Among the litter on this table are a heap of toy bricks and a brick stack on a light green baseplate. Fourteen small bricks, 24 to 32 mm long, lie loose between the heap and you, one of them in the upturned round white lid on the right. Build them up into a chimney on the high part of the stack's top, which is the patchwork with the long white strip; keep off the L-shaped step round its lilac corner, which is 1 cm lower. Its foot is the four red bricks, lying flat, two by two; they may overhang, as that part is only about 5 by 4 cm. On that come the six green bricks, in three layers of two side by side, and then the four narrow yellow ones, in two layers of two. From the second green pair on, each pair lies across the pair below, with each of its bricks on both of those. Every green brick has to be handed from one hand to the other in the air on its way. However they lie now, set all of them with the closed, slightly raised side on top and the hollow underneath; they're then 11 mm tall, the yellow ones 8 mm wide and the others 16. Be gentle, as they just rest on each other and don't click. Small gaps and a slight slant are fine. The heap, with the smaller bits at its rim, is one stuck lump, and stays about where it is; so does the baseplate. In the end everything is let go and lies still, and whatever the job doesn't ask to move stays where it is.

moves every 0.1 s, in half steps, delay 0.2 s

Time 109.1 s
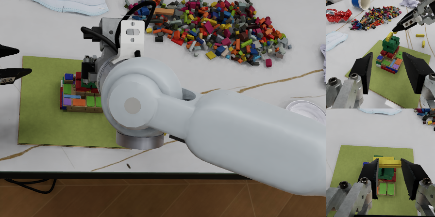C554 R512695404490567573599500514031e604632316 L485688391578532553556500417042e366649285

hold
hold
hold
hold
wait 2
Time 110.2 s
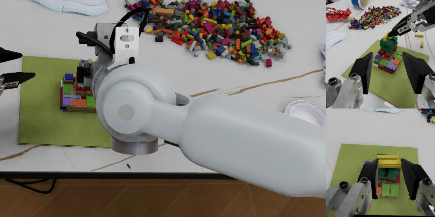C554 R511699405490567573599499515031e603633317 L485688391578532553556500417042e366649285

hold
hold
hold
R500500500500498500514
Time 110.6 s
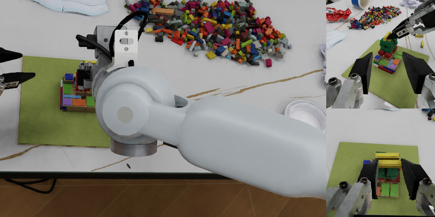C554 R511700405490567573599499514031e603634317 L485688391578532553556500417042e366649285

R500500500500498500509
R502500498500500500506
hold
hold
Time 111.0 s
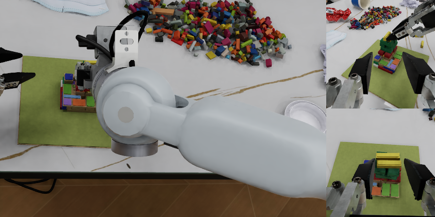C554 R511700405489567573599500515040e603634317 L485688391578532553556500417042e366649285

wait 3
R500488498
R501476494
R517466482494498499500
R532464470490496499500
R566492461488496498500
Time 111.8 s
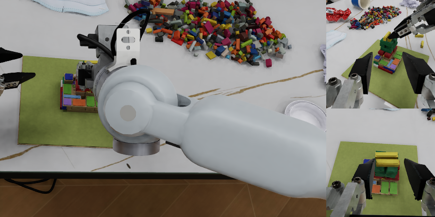C554 R513698402489570571599499516040e606633314 L485688391578532553556500417042e366649285

R586524449484494498500
R596552445480494497505e566534416
R592558450482494498505e556536419
R576558460484496498500
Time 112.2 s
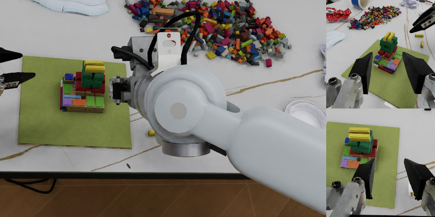C554 R529700393488577563598499520041e616635302 L485688391578532553556500417042e366649285

R561554468484496498500
R537546483488496498500
R525536497492500499500
R508520499
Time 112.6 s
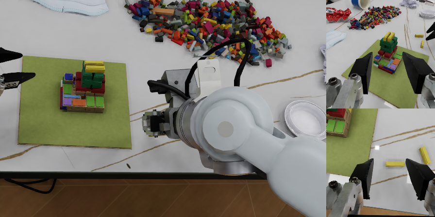C554 R542711387487583554597500523044e622639291 L485688391578532553556500417042e366649285

R502508500
hold
hold
hold
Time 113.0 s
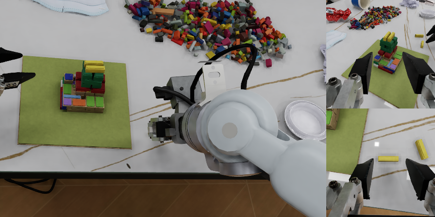C554 R543713387488584553597500523044e623640291 L485688391578532553556500417042e366649285

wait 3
R499512506
R499524510
R499530508
R499526508
R499518506
R501512504
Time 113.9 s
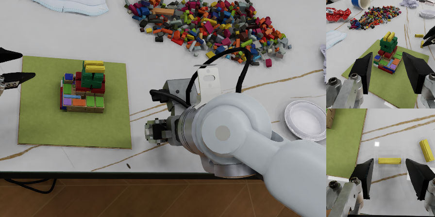C554 R542718388487584553597500523044e622640292 L485688391578532553556500417042e366649285

R500504502500500500478e497488504
R500500500500500500478e497488504
R500496502500500500483
R500498500500500500491
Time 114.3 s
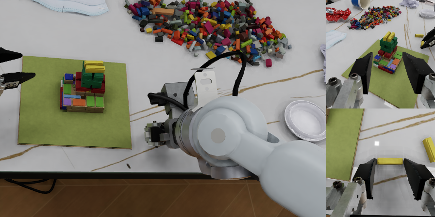C554 R542720389488584552597500523031e621639293 L485688391578532553556500417042e366649285

R500498502500500500491
R500498500500500500491
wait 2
R500486500
R500474500
R495460505502488500490
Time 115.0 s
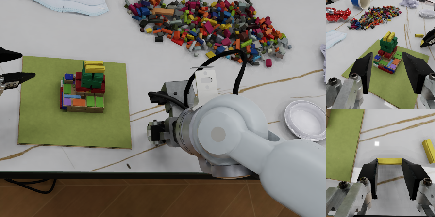C554 R542719389487585552597500523031e621638293 L485688391578532553556500417042e366649285

R489450509502474500490
R475446517502460500490
R466446524500452500490
R464450529501446496490e448368525
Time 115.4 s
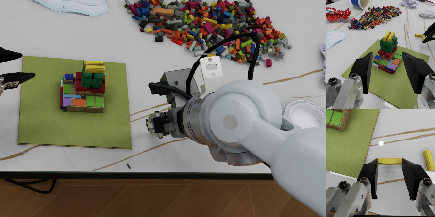C554 R537710390477584549591501541031e620631293 L485688391578532553556500417042e366649285

R468450540503446494490e449412533
R456458538500446498490
R450458542500446500490
R448462543500446500490
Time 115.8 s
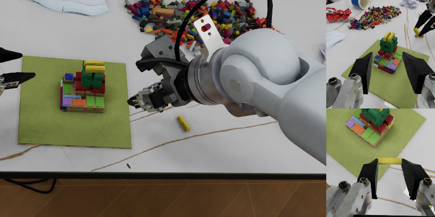C554 R526700394459584535566501575031e610612300 L485688391578532553556500417042e366649285

R446464543502446498490e410456566
R452472540502448498490e408470568
R461480537500448498490
R473492533500458500490
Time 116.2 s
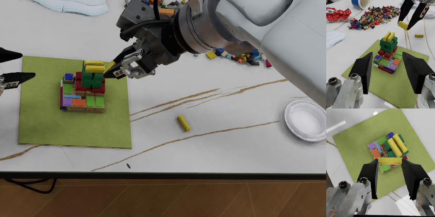C554 R513693400448584516530500596031e595605312 L485688391578532553556500417042e366649285

R480496530502466500490
R492504517502476500490
R496512512502484498490
R499510506500492500490
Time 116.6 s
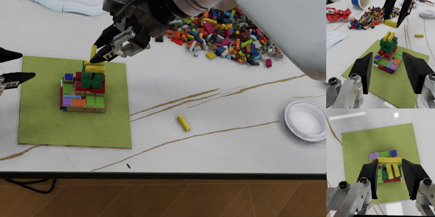C554 R508692404446584501503500600031e583606322 L485688391578532553556500417042e366649285

R498504502
hold
hold
hold
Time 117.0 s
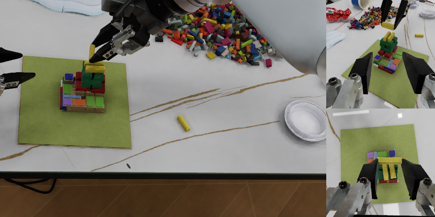C554 R508693405446584500500500600031e581608324 L485688391578532553556500417042e366649285

R498516500500500500507
R500532500
R500532498
R500520498
R502508500
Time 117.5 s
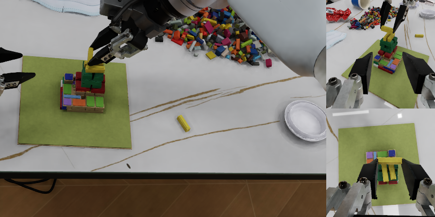C554 R508697405446584499500500600032e581609324 L485688391578532553556500417042e366649285

R502504500
hold
hold
R502504500500500500514
R502502500500500500509
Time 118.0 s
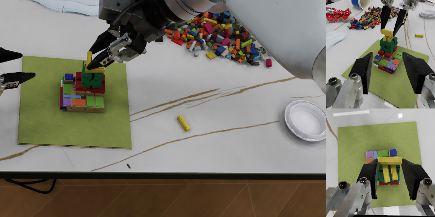C554 R508697405446584500500500600032e581609325 L485688391578532553556500417042e366649285

R502502500500500500505
hold
hold
hold
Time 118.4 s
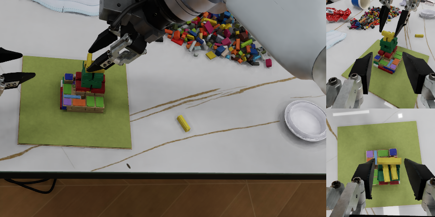C554 R508698404446584499499500600040e581609324 L485688391578532553556500417042e366649285

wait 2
R502488500
R504476501
R525466497501492494500
R545462496503482490500
R576488492506476489500
R603516486506472487500
R618538482502472484505
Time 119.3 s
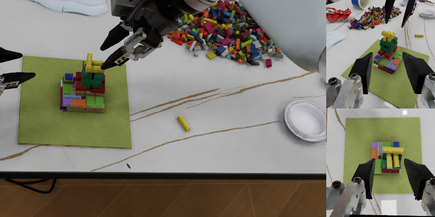C554 R517693403451587495487499599040e581608324 L485688391578532553556500417042e366649285

R614544481502472484505
R608552481504472486500e529526496
R604554480504474486500e531526494
R581550481501476490500
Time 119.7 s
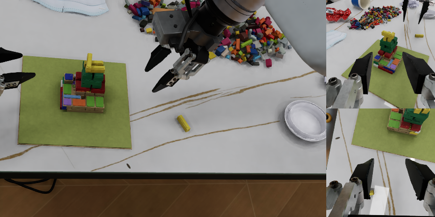C554 R541702399463592488466498594044e585610323 L485688391578532553556500417042e366649285

R563542484501478490500
R542536490501484490500
R521530493501490494500
R503516496500494498500
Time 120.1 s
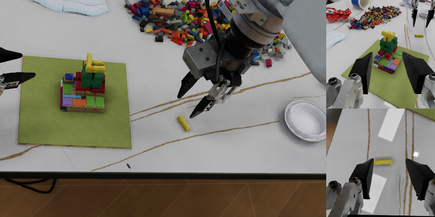C554 R555711396473595485452500588044e588614322 L485688391578532553556500417042e366649285

R498506498e490492503
Re490490501
hold
R500496500
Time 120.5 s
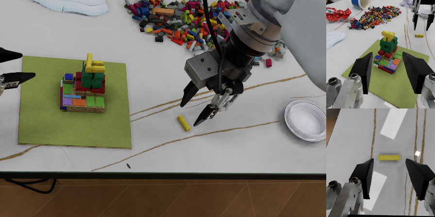C554 R555714395474595484449501586044e587614323 L485688391578532553556500417042e366649285

R498496500
hold
hold
hold
